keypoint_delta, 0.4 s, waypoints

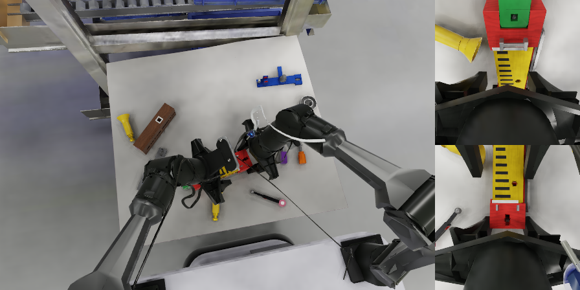R 84 731 167, -35 92 -16, -39 1 92, 50. L 14 704 131, 47 86 18, -36 1 93, 58. Camera 750, 1 96 27, 100 -1 0

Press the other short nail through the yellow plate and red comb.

R500500500484500539516500462 L489473495496500503500500504
